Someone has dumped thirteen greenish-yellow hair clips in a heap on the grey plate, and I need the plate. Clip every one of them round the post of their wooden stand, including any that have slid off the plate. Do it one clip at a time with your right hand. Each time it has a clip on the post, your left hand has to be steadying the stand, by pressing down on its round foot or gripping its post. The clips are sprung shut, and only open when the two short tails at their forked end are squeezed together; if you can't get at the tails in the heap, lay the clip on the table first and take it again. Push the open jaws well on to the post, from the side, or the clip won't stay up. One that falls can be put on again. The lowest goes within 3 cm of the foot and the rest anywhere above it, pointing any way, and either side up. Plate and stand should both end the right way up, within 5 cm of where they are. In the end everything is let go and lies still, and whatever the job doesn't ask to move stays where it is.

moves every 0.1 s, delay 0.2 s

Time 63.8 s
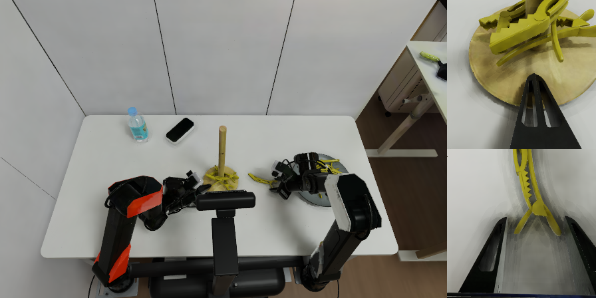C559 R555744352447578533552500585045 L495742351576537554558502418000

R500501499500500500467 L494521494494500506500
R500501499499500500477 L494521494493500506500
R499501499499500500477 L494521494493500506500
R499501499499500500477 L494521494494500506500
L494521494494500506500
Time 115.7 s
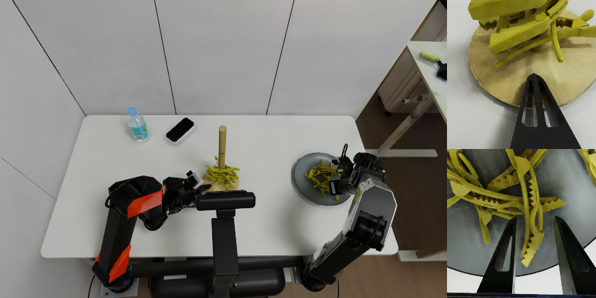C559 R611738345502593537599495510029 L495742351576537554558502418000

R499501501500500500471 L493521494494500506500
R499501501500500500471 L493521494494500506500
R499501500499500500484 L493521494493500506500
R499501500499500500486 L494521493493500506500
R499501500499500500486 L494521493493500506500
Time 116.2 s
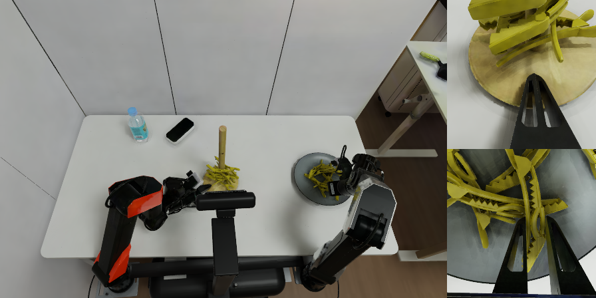C559 R611739345501593537599495510014 L495742351576537554558502418000

R499501499499500500486 L494521494494500506500
L493521494494500506500
L493521494493500506500
L493521494493500506500
L494521494493500506500
L494521493494500506500
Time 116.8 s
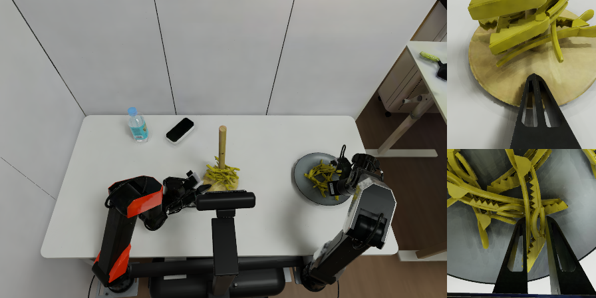C559 R611739345502593536599494510014 L495742351576537554558502418000

L494520493494500506500
L493520494494500506500
L493520494494500506500
R500487500 L493521494494500506500
R500473500 L493520494494500505500
R495464503502489499490 L493520494494500506500
R489462505504478499490 L494521494494500506500
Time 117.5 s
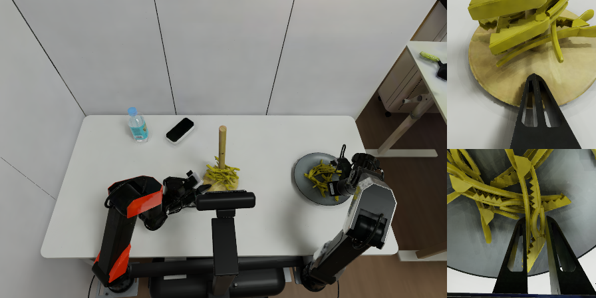C559 R610736343500595532599497510014 L495742351576537554558502418000

R480477503503467499490 L494521493493500506500
R475490503502459499490 L493521494494500506500
R471499501501457500490 L493521494494500506500
R472501502500457500490 L494521494494500506500
R471501502500457499490 L494522494494500506500
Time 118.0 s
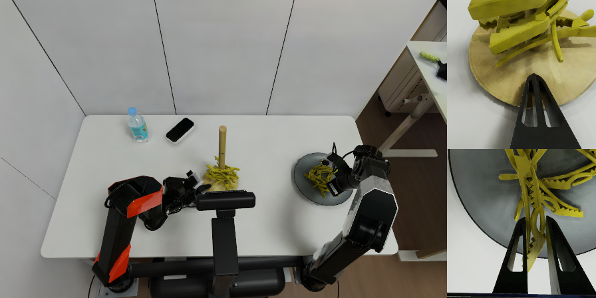C559 R601728343484594529581496558014 L495742351576537554558502418000

R471501503501457500490 L493522494494500506500
R470501502501456500490 L493522494494500505500
R471501502500456500490 L494522494494500506500
R471501502500456500490 L494522494493500506500
R471502502500457500490 L494522494493500506500
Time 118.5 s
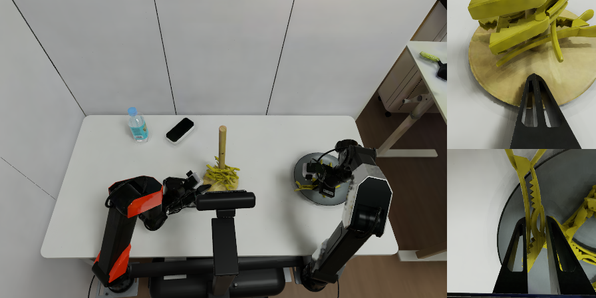C559 R585729342468595505508497600014 L495742351576536554558502418000

R471502502500456500490 L493522494493500506500
R471502502500456500490 L494521494493500506500
R471502503501456500490 L494521493493500506500
R470502503501456500490 L494521493493500506500
R470502502500456500490 L493521494494500506500
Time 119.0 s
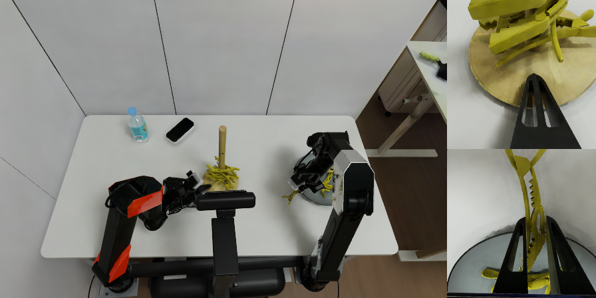C559 R571731341474594479436499577014 L495742351576537554558502418000

R470503502500456500490 L493521494494500506500
R471504503501458500490 L493521494493500506500
R472504503501460500490 L494521494493500506500
R479514503501472501490 L494521493493500506500
R486524503501483501490 L494521493494500506500
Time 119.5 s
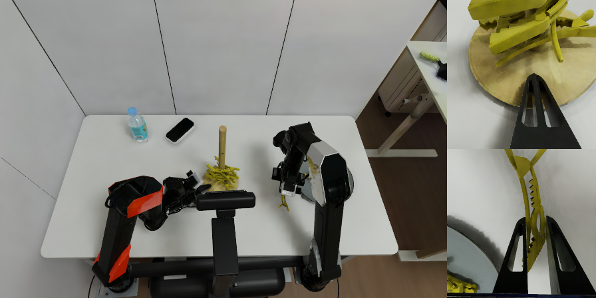C559 R558733340497594466401501512014 L495742351576537554558502418000

R495526502501493500490 L493520494494500506500
R498522501 L493520494494500506500
R500512502501499501532 L493520494494500506500
R500504502502500501532 L493520494493500506500
R500500503502500501525 L493520494494500506500
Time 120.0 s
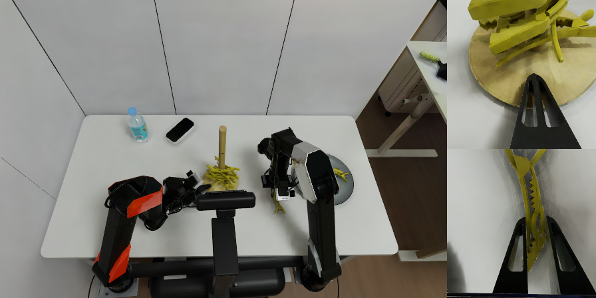C559 R555742340502594465400501497020 L495742351576537554558502418000

R500499503502500501506 L494520494494500505500
R500499504 L494521493494500505500
R500499504 L494521493494500505500
R500499503 L494521494494500506500
R500499502 L493521494494500506500
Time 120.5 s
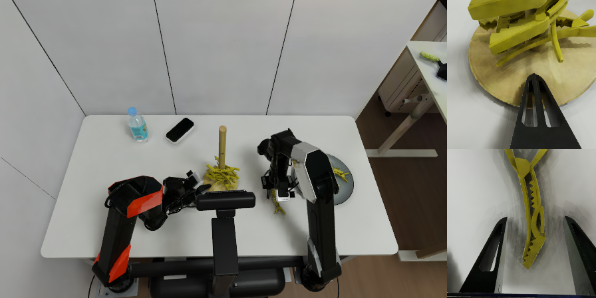C559 R555743340502594465400501497045 L495742351576537554558502418000

L493522494493500506500
L493522494493500506500
L494522494493500506500
L494522494493500506500
L494522493493500506500
L494522493494500506500
L494521494494500506500
R500486499501503498500 L493522494493500506500
R500472499502505497500 L493522494493500506500
R500476497508519491500 L493522494493500506500
R500488495513531485500 L494522494493500506500
